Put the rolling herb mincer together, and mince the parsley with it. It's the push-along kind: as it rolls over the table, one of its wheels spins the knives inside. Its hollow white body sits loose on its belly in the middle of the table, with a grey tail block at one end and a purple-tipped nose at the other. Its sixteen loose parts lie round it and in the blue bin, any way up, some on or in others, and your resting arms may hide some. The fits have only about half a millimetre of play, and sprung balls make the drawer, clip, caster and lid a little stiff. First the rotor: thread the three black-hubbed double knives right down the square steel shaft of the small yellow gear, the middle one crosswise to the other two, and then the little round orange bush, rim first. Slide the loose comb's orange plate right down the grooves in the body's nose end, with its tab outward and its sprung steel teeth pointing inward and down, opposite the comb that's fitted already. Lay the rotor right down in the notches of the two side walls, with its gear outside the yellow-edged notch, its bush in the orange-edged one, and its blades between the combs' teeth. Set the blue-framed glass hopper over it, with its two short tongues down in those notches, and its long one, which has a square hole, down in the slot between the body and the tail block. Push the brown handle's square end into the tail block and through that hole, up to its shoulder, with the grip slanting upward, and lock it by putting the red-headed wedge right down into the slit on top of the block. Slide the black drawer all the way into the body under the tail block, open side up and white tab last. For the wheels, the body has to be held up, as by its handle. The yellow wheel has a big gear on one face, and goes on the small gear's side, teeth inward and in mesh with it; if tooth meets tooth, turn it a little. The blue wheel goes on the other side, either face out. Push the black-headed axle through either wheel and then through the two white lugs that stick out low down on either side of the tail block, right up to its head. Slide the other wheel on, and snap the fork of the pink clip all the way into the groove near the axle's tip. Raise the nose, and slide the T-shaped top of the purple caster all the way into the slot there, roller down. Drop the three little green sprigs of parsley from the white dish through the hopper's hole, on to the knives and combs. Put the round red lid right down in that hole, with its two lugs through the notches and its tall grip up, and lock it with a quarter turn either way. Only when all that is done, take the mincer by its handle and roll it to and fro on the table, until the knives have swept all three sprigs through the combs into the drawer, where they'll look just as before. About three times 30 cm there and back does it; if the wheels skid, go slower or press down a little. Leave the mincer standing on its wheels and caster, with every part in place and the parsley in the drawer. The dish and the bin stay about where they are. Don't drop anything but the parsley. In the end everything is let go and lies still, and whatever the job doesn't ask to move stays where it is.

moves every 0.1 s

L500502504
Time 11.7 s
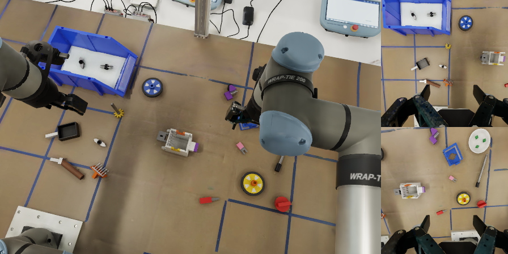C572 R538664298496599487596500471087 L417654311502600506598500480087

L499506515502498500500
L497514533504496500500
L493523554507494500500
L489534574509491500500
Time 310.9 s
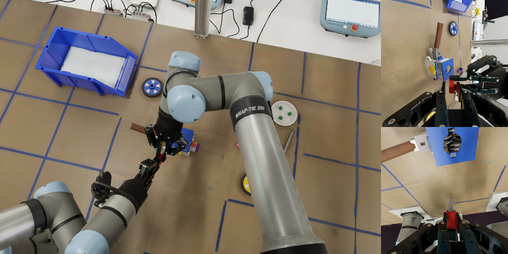C572 R475689285475576441590496457020 L473685282535564568525423559025

L502502503
L502501503501500500475
L502500502501500500475
L502499502501500499475
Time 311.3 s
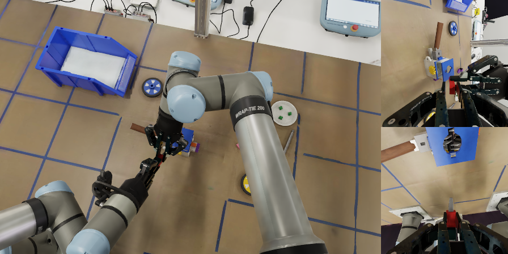C572 R475689285475576441590496457020 L473686282535564569525423559020

L501499501
L501499501500500499485
L501500500500500500489
L501500500500500500489
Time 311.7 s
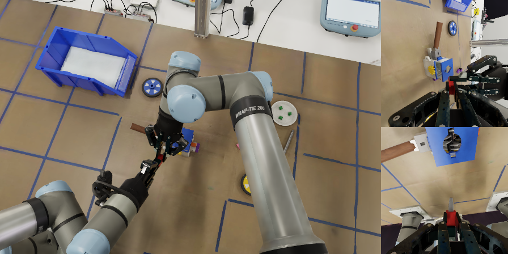C572 R475689285475576441590496457020 L474686282535564569524423559011

L500500500500500500489
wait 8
R500500500499500500514
R500500500499500500512
R500500500500500500512
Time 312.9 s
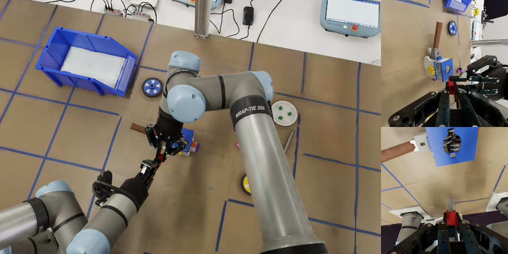C572 R475689285475576440590496457022 L474685282535563569524423559011

R500500500500500500512
R500500501500500500506
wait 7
R502496503
R503491507
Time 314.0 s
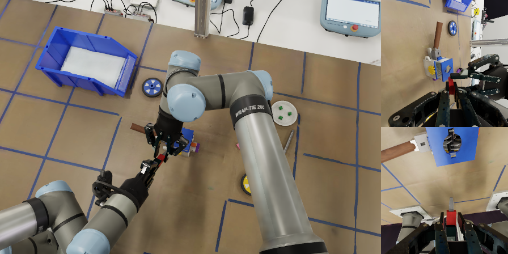C572 R475688285475576440590496457032 L474686282535564569524423559011

R504489508
R505486511
R506485512
R505485512
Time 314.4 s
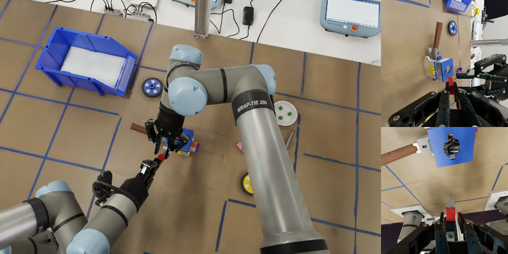C572 R476685287475576440590496457032 L474686282535564569524423559011

R506484512
R506484513
R505485512
R504489509
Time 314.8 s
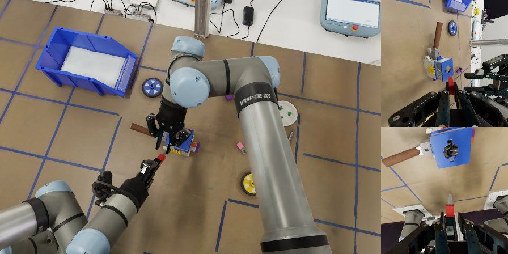C572 R478681290475576440590496457032 L474686282535564569524423559011

R503493506
R502496503
R501498502
hold
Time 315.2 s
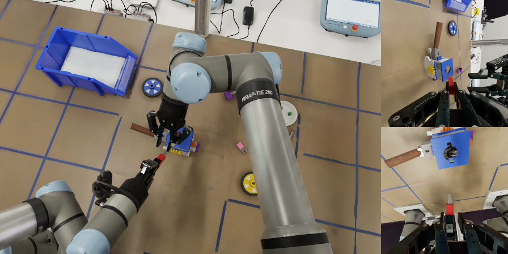C572 R478680291475576440590496457032 L474685282535564569524423559011

hold
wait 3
R503503500
R511508502503500500500
R524515504506501500500
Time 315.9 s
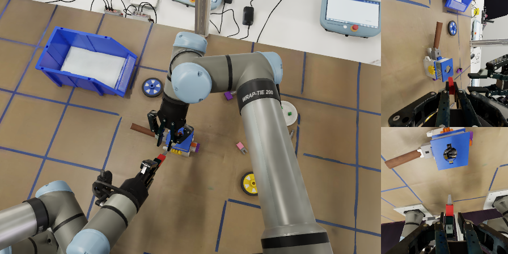C572 R479681292475576441590496457032 L474685282535564569524423559011

R540524507510501500500
R556532508513502499500
R571541508517503498500
R584548505519504497500
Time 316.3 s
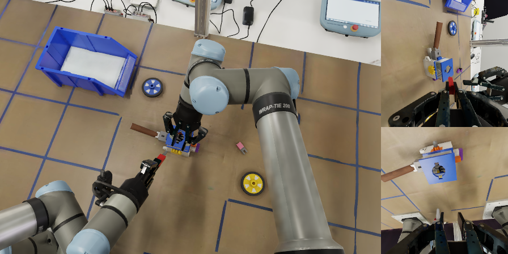C572 R491688294474582449589500455032 L474685282535564569524423559011

R594554499522504495500
R602557492523505493500
R605559484524505491500
R606558475524506489500
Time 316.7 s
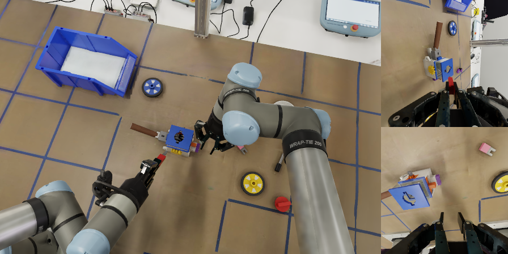C572 R515702293477591467588505452032 L474686282535564569524423559011

R603556466523506487500
R597553459522506486500
R589548453520506485500
R579543451518506485500
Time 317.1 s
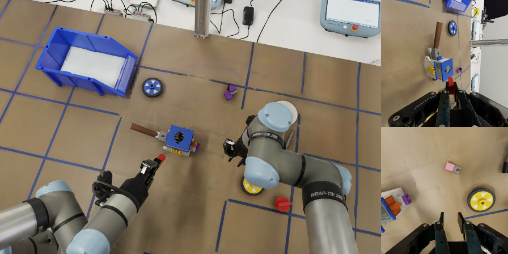C572 R539715285486598486586505449032 L474686282535564569524423559011

R567537451515506486500
R555530454512505487500
R542524460510504489500
R530517469507503492500
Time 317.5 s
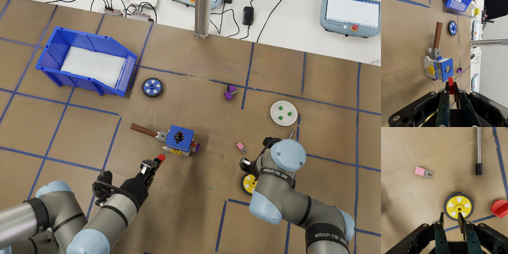C572 R553723274496600497584502445032 L474686282535564569524423559011

R518510480504502495500
R510506488502501497500
R505503494
R502501497
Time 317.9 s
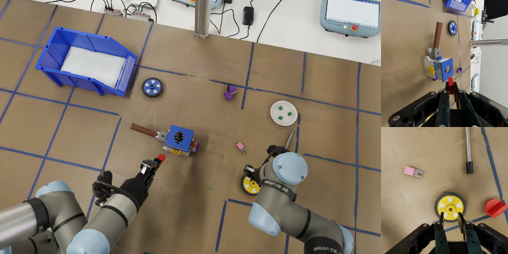C572 R557725270499600500583500444032 L474686282535564569524423559011

R501500498
hold
hold
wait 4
L500499504497499501490
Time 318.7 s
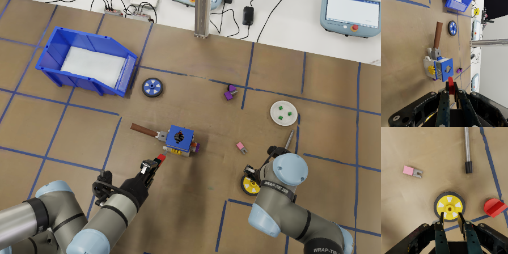C572 R557724270500600500583500444032 L474686282535564569524423559011

L500497507494499502490
L500496513490498504490
L500494517488498505490
L500494520485497506490
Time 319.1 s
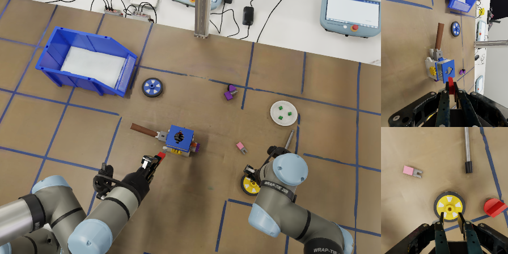C572 R557724270500600500583500444032 L474685285532569564526428565011

L499495517488498505490
L499497518487498506490
L499498519486498506490
L499499521485498507490
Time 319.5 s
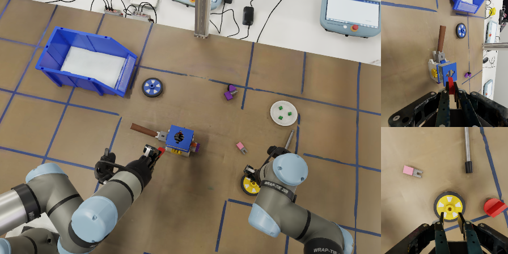C572 R557725270500600500583500444032 L473685289527578556528437573011

L499499518487498506490
L499501518487498506490
L499504518487498506490
L499506520486497506490
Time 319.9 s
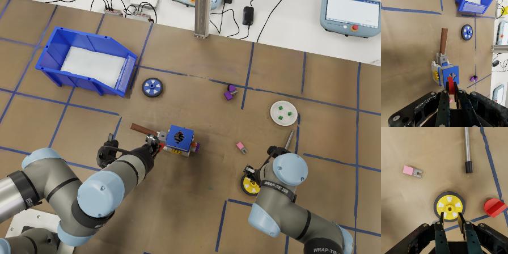C572 R557725270500600500583500444032 L473685294522585548530448580011

L499505517487498505490
L499507518487498506490
L499509518487498506490
L500510519486498506490
